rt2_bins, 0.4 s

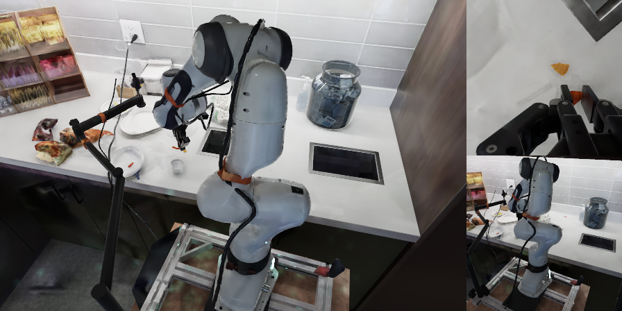R 388 390 48, 1 5 -100, -65 -76 -5, 18. Camera -397 -75 877, 68 21 -71, 29 -96 0

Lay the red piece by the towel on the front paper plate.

0 128 128 127 128 128 128 202
